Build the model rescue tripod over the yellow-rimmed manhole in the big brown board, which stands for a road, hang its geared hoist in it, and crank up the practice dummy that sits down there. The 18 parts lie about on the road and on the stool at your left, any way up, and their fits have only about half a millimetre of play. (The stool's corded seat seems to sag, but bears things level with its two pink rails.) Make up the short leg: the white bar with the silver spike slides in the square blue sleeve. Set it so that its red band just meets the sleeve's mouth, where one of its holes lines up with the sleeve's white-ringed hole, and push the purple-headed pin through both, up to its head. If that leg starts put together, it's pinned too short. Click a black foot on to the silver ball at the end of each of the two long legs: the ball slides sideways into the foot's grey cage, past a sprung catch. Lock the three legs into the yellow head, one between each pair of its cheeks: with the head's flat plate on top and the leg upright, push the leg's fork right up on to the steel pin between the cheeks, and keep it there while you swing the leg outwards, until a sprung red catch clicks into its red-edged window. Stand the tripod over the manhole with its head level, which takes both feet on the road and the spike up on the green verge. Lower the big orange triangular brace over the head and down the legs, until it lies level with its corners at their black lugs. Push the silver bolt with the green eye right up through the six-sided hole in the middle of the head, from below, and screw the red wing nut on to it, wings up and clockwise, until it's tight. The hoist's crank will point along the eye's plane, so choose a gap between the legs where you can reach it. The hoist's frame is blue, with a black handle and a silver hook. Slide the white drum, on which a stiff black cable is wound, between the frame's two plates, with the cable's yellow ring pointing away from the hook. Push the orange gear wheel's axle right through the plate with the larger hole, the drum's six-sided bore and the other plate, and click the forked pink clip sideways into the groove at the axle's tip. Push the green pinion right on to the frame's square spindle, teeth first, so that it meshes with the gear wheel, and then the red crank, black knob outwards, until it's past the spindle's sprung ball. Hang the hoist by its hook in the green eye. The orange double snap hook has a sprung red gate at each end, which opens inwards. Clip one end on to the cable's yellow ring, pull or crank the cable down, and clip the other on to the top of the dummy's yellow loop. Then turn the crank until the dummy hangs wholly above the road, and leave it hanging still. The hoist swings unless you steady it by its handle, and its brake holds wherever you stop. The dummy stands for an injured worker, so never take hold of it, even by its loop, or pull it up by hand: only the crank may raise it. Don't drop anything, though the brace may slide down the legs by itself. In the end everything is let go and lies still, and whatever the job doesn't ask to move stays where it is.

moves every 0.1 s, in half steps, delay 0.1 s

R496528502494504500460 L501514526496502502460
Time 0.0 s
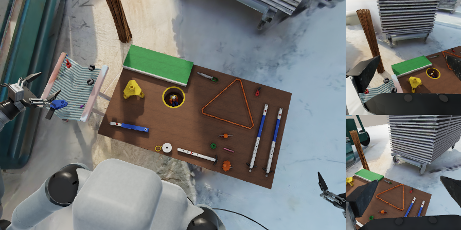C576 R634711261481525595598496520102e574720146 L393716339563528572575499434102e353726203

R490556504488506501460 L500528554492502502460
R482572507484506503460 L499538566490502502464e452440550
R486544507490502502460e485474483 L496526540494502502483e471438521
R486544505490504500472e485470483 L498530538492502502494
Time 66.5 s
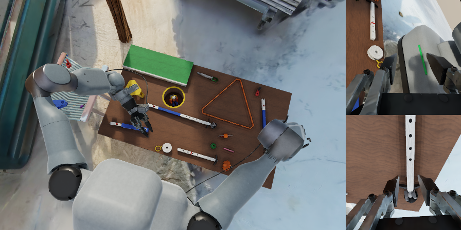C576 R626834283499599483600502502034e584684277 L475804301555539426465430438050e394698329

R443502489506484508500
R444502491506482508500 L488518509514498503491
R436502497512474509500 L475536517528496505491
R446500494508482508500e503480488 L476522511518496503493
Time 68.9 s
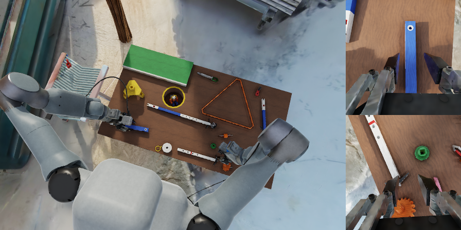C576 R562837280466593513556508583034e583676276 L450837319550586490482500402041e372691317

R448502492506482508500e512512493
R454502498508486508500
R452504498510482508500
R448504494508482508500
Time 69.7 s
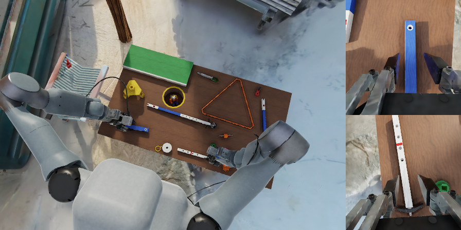C576 R546837280455588514535503594034e585680275 L450837319550586490482500402041e372691317

R478500497502492502500
R482502497502492502500e510506494
R486502499502494502500e514506489
R490502498
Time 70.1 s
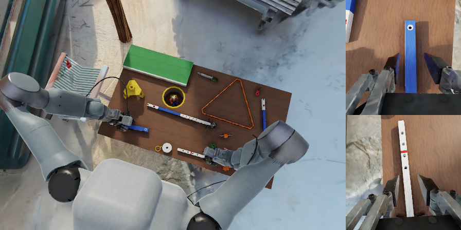C576 R542837279453587514530501595034e585681275 L450837319550586490482500402041e372691317

R490502496502496502500
R488502497
R488502497500496502500
R492502498
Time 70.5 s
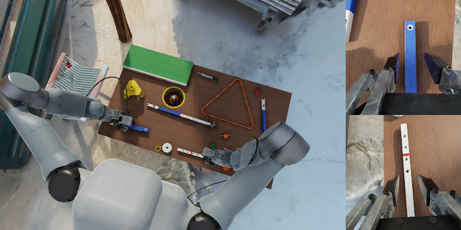C576 R540837279452587514528500596034e586682275 L450837319550586490482500402041e372691317

hold
hold
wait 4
R498504502 L502502500
R496506502 L504506500
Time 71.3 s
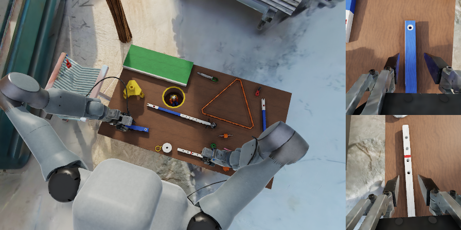C576 R539838279451586513527501596034e586683275 L450838319550586491481500402041e373691317

R496508502502500502500 L504510500502498502500
R498508502 L504508500
R498508502 L506506496
R498508504 L508506496
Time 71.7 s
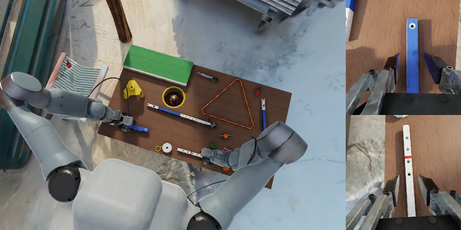C576 R538839279451586514527500596034e586685275 L451839319549587492482501402041e374692318

R498508504e512510491 L506508498
R498508504e512510489 L504508500
R498508504 L504508500
R496508502 L506508500
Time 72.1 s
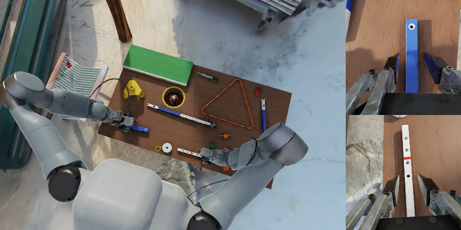C576 R537841280450586514527500596034e587686275 L452841319549587492482501402041e375693319

R498510500 L508508498
R498508502 L506506498
R498508502 L506506498
R498508504 L508508500
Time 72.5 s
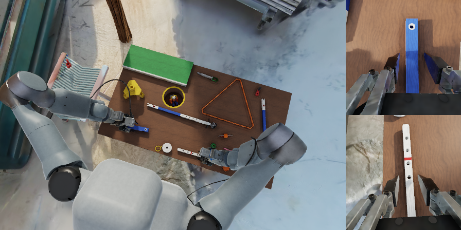C576 R536842280450586514527500596034e587688275 L452842318549587492482501402041e376695320

R498510502 L508508500
R498510504 L506506500
R498510502 L506506500
R498508502 L508508498
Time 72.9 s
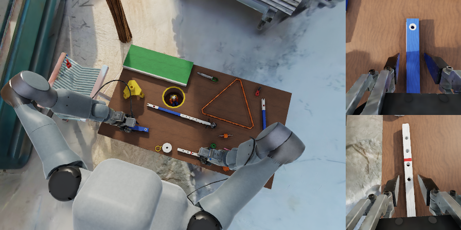C576 R535844280450586514527500596034e587690276 L454844318549587492482501402041e378696321

R498508502 L508508498
R498508504 L506506498
R498510504 L506506500
R498510502 L506508500
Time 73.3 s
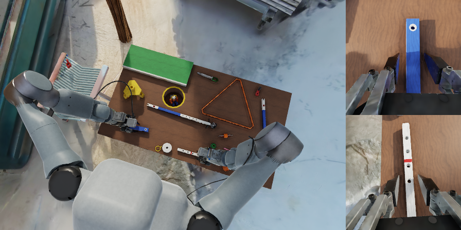C576 R535845281450586514527500596034e586691276 L455846318549587492482501402041e379698322

R498510502 L506508500
R498508502 L506506500
R500504502500500500466e506506494 L504502500502500498460
R502502502500500500466e508502494 L504500500502500498460
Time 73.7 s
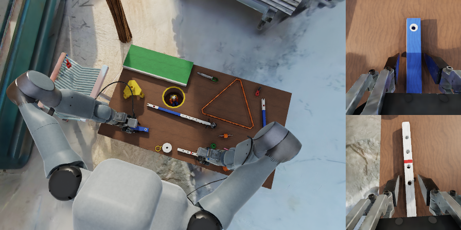C576 R534847281450586514527500596024e586692277 L455847319549587492482502402030e380699322

R504502502500500500476 L502500496500500500470
R502502500500500500487 L500500494498500500479
R502502500500500500487 L500500494498500500479
R500500500500500500487 L500500500500500500479
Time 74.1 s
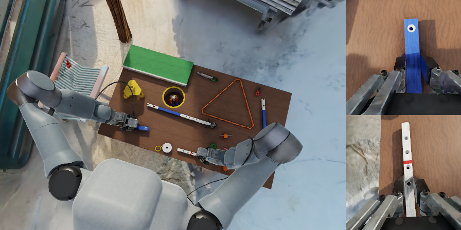C576 R534846281450585513527500596014e587690276 L456847319549587493482502402021e379697322

L500500500
R500498500
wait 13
R492464508 L506464498
R483428515 L512428495
R463442534504500500490 L539438486502504498490
R450476538506500500490e494486502 L557470475504508498490
R446492538e494504508 L559486469504508500490
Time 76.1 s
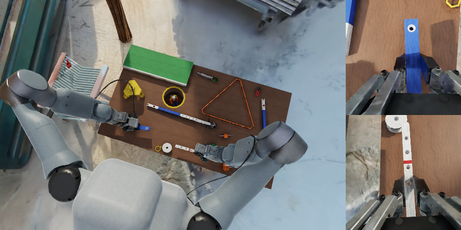C576 R527837288451585516527498596014e585684276 L462838315548587493479504402021e379693321

R463494526 L539490482e510508508
R471496519502498500490 L531492485502504500490e506510504
R475498519 L530494489
R473498519502500500490 L533492486502504498490
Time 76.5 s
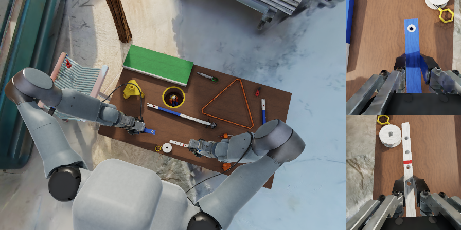C576 R522836292451585517526496596014e584684277 L467837312547588493477505403021e381694323

R479500517 L526494489
R483500513502500500490 L520496491500502500490
R484498511 L518496493
R488500509 L516496497502502500490
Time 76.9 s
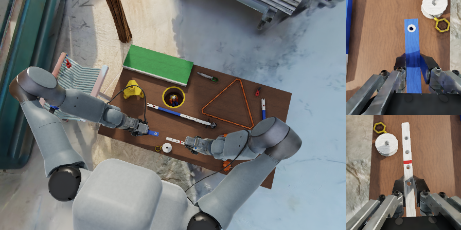C576 R518835295451585518527495596014e582684279 L471836310547588492475505403021e384695325

R488500507e502504498 L514498497
R490500504e504506498 L514498497
R492500506502500500490 L512496497
R492500506 L512496497500502498490
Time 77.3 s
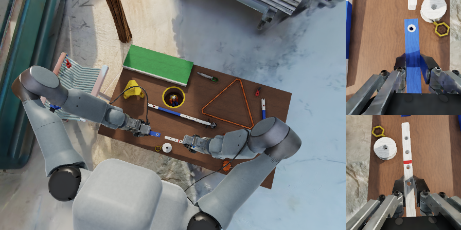C576 R517835297451585519527494596014e582685279 L473836309547588492474506404021e386695325

R494502502 L510498498
R494502500 L508498500
L504498504
L504498504
